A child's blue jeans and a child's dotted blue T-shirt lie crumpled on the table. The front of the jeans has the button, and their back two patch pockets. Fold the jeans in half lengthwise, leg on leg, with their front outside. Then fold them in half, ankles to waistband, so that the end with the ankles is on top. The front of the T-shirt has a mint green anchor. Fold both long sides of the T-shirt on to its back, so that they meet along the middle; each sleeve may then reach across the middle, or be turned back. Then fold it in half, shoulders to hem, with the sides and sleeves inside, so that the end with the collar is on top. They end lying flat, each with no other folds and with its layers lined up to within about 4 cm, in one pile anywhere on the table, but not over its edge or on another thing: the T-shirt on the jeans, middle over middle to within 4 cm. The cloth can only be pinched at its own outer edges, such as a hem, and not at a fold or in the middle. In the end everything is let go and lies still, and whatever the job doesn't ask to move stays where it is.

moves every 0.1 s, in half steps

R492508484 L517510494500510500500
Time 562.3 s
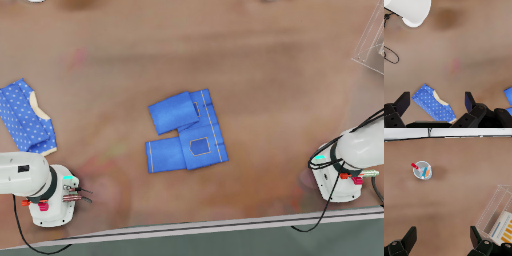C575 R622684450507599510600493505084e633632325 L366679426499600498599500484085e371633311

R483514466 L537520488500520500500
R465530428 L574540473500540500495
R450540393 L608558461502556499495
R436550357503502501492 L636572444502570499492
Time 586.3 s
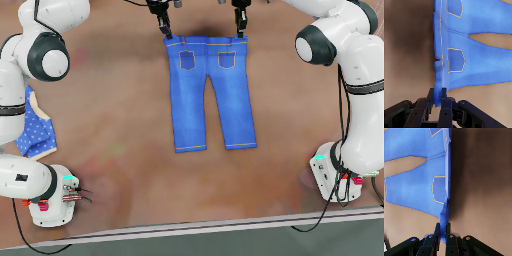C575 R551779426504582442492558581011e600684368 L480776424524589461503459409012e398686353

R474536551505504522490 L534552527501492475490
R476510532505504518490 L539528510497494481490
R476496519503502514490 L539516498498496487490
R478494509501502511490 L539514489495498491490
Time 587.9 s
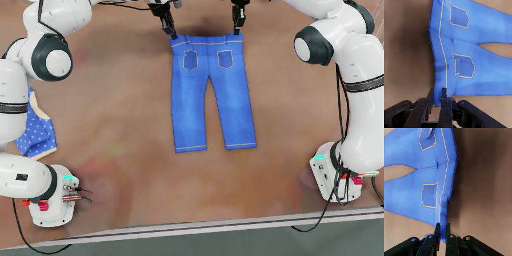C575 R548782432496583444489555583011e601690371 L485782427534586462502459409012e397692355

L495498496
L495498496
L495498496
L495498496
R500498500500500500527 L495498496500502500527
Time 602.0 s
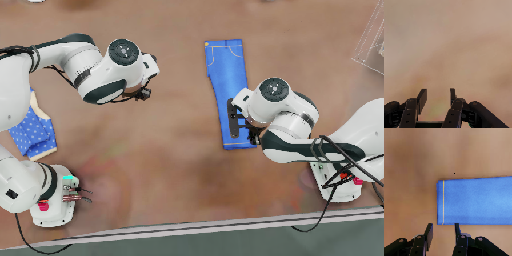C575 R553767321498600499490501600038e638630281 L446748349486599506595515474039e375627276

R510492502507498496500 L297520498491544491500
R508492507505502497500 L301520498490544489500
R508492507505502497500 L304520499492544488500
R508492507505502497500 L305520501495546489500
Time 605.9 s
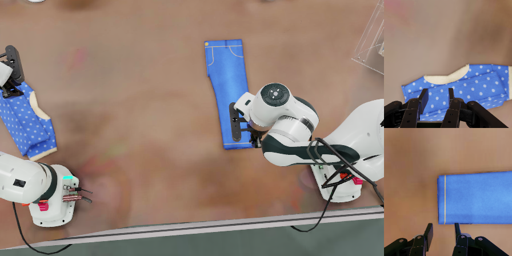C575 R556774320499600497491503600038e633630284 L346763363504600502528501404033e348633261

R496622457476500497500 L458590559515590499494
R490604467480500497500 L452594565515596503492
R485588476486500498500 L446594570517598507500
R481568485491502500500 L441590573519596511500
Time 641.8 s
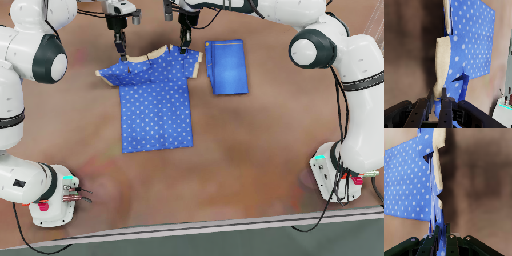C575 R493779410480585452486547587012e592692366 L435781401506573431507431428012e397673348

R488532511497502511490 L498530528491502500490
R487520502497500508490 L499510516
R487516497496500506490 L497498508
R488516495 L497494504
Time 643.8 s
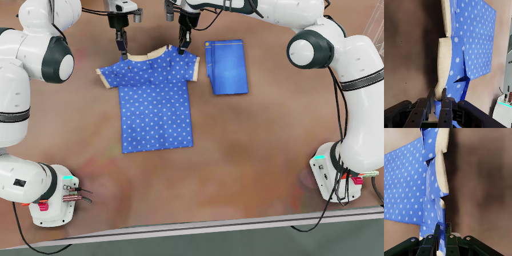C575 R491783411476583450484547587012e592696367 L435784404505570429507429430012e397682352

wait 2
R501500502 L497504517
R501500506503500501490 L495506534
R501500511 L495508547504500498490
R501500515 L494510555506498495490
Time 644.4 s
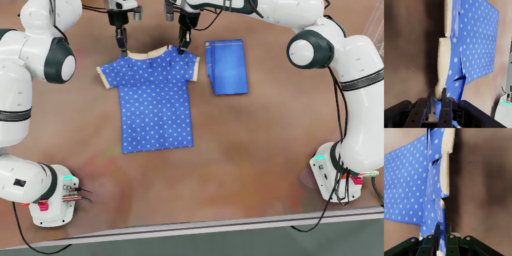C575 R491782411476583450484547587012e592696367 L435784408505572431507431428012e397685353

R501500515 L496510540504498495490
R500500513 L497506524
R501502511503500501526 L499502512500500496527
R502504508503500501526 L500498504498500496527
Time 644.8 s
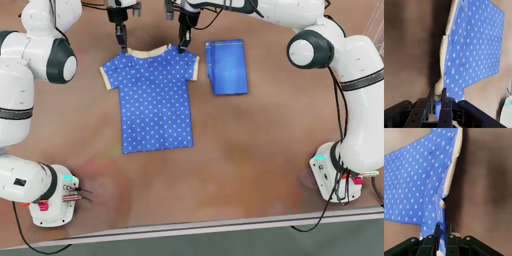C575 R491782411475583451485547587016e592696367 L434785412506574433507432427016e397688355

R502504508503500501526 L501498502498500496527
R502504508503500501517 L500498500498500496518
R504484512503500501508 L499478507500500496509
R505462515 L501458515504500495500
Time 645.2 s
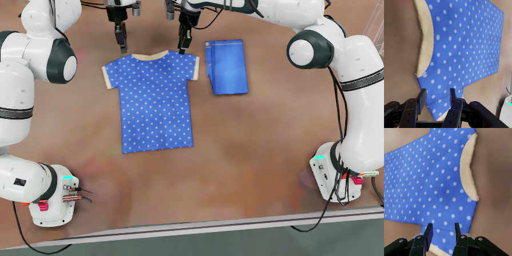C575 R491782413475584452484546588038e592696367 L434784413506573432507432427039e396689355

R523426518504500500500 L499428516506492504500
R540396518506500495500 L497404513506484512500
R577394501512498489500 L497416486511470526500
R588418484513498486500 L494438471512470528500
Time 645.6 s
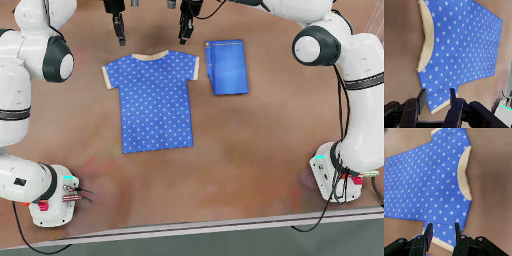C575 R493770418474586456484541590038e595688367 L434774416507576436517436425039e396683353

R629432463521498480500 L492462441520456539500
R662444449532500475500 L490480415528442546500
R696446436539500471500 L488484392535430552500
R729456408542498463500 L480480369537420551500
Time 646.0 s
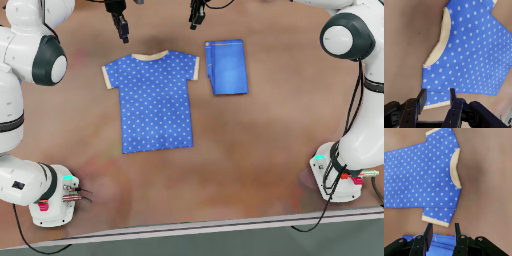C575 R505751424474593474489524596038e606665360 L437769416506587452549455425039e399665343

R756492367538496456500 L464490337532414549500
R764530345535494451500e594312297 L447512312529408544500
R769548340534494449500 L437530301527404540500
R746560348527496452500 L434536296529400535500
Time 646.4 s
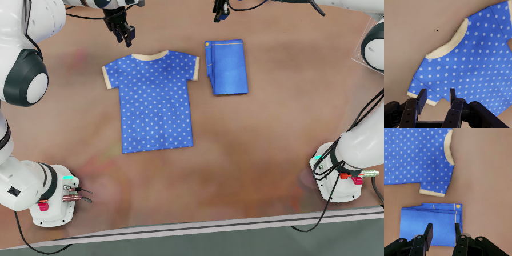C575 R528738420484599495492504600038e617642341 L438764406504596472583482448039e398645324

R716568356519496459500 L435534297531402529500
R656572382511496469500 L442522316533406521500
R592546433511496483500 L457502345538412512500
R545518470509496491500 L470486385536428504500
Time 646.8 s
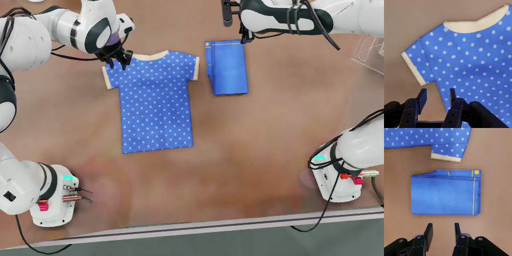C575 R549747404498600498492502600038e622633324 L432769385497599488599501489039e391634306

R521504489508496494500 L480478412530444498500
R512502496507496496500 L483482439521464496500
R507502496505496497500 L486486460512478494500
R506502495 L490492476508488494500
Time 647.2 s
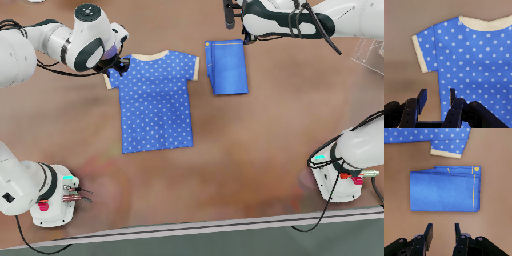C575 R551747404499600500491500600038e622632322 L431767377498600495600503507039e384630298

R504500494 L494496483508492494500
R503500496 L495498487506494495500
L495498487507496496500
L495498485505498497500
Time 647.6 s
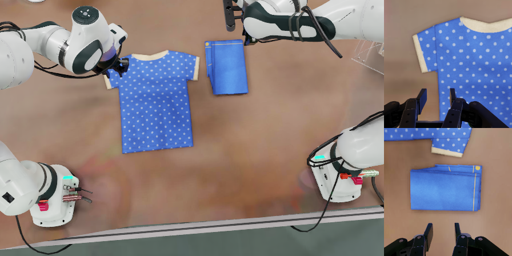C575 R551747403500600501490499599038e622632320 L430767377499600497600501509039e383629297

L495496487
L497496490
L498498496
hold
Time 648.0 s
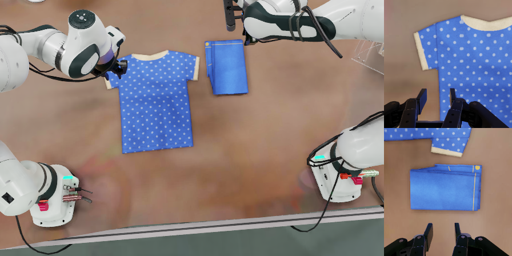C575 R551747403500600501490499599038e622632320 L430766375500600499600500509039e381629295

L500502504
L502504504
L502504504
L502504504
L502504504
L500504504
L500504504
L501502506
L501502506
L503502505
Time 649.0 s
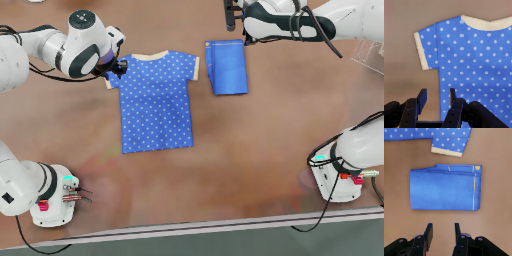C575 R551747403500600501490499599038e622632320 L430766375500600499600500509039e381629295

L502500504
hold
hold
hold
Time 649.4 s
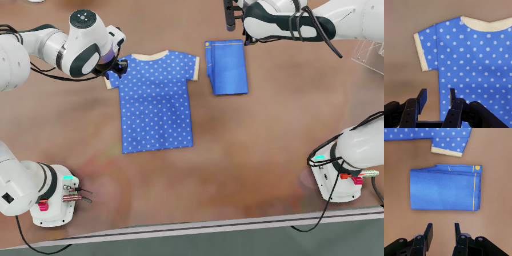C575 R551747403500600501490499599038e622632320 L430766376500600499600501509039e382629296

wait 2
L497522495499498503500
L497544490498498505500
L494590483498496514500
L494628476498496519500
L496638475498496519500
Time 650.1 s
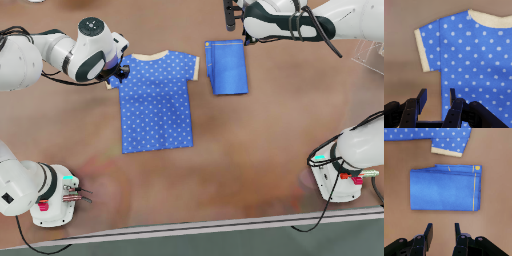C575 R551747403500600501490499599038e622632321 L429777374494600498599507511039e388631301

L499632476498498519500
L499606485497498513500
L502582495499498507500
L505558504
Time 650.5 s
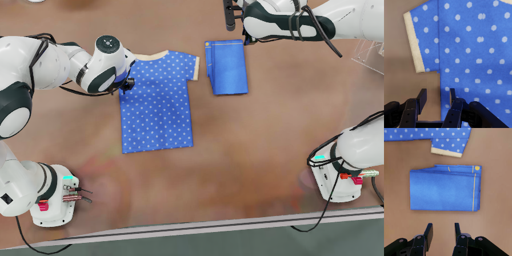C575 R551747403499600501490499599038e622632321 L428793371486599497598514512039e399637309

L505544506
L505528504
L505516502
L506508499499498498461
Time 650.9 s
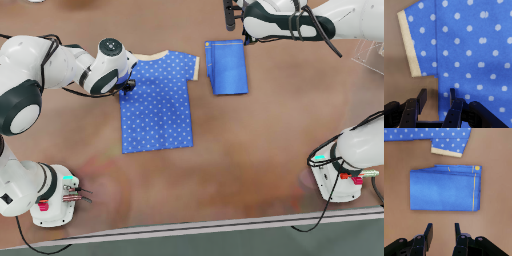C575 R551747403499600501490499599038e622632321 L428796371485599497598515511037e402639311

L506508499499498498461
L504508498499498498464
L498510496499498498474
L497508495499498498482
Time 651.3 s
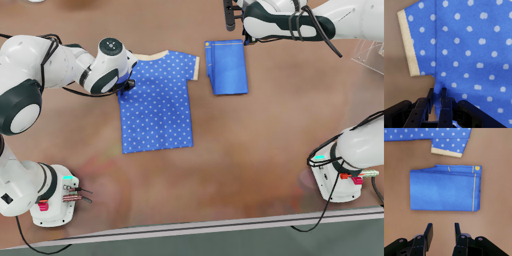C575 R551747403499600501490499599038e622632321 L428796372486599497598515512012e402640311

L503508496499500498488
L503508496499498498488
L503508496499498498488
L503508496
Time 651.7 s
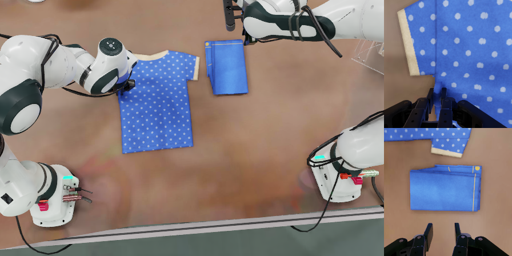C575 R551747403499600501490499599038e622632321 L428797372486599497598514512012e402640311

L503508496
L503508496
L503508496
L503508496
L503508496
L503508496
L503508496
L505498497
L510488497
L518466500
L527442500
L534426501
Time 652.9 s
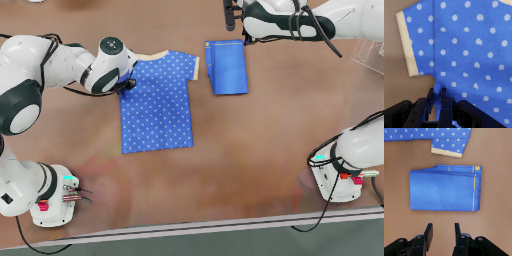C575 R551747403499600501490499599038e622632321 L430795373487599498598514513012e402639311

L531414495
L518426491
L505444488
L495460487
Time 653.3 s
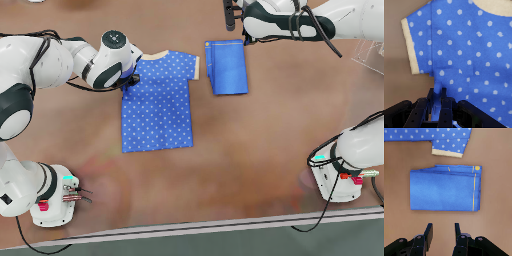C575 R551747403499600501490499599038e622632321 L435788373488599498598512513012e399637308

L491472487
L491474487
L491476487
L493476490
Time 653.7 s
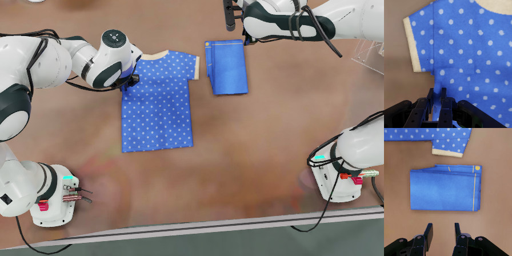C575 R551747403500600501490499599038e622632321 L434787372487599497598513513012e398636307

L495480494
L494488496
L494496496
L495502498
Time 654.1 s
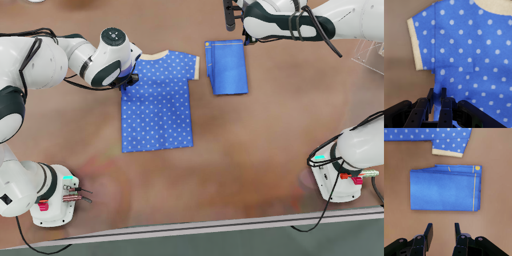C575 R551747403500600501490499599038e622632321 L434784372487599497598514513012e397635306

L496504497
L498504501
L501504502
L502502504
L502502504
L502502504
L502502504
L502502504
L502502504
L514484506
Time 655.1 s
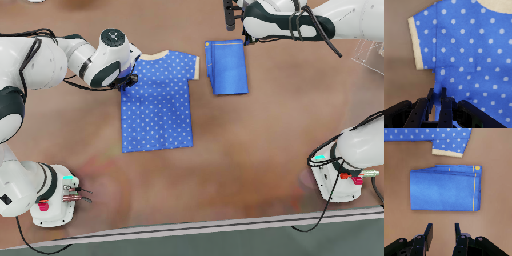C575 R551747403500600501490499599038e622632321 L433785371486599496598514513012e397635305

L528466506
L554438509501502506490
L573414507498500514490
L580436507496500536490
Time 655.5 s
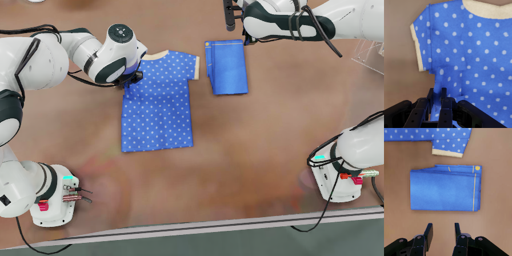C575 R551747403500600501490499599038e622632321 L440778372483598497598518512012e398635304

L580468507493500553490
L574512509492500567490
L573548515491500574490
L569578521491500579490
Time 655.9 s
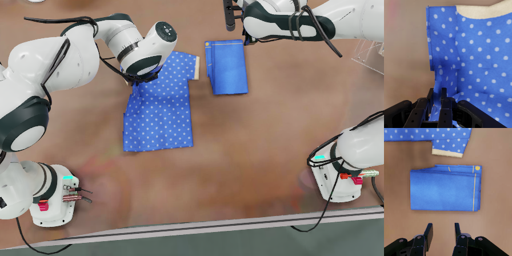C575 R551747403500600501490499599038e622632321 L448773371455589495588546511012e411643306

L567594522489498580490
L558590522491498570490
L551580521491498556490
L539558518492498538490
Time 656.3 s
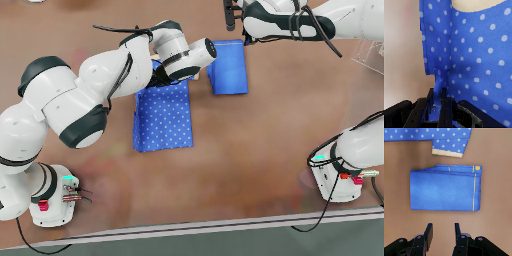C575 R551747403500600501490499599038e622632321 L455784373428569493568572510012e432664313

L525534514494498519490
L516516510494498510527
L509502504493498504527
L504498500492498502526
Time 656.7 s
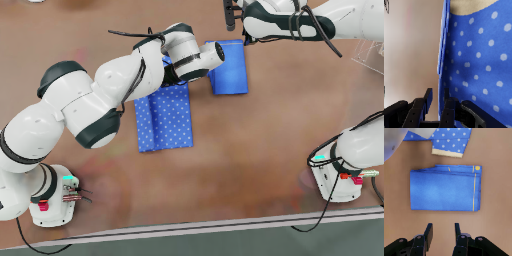C575 R551747403500600501490499599038e622632321 L457786375424565493564576510025e437673315

L501504497492498502518
L509492495492498502509
L518478495493500499500
L544446498495502489500
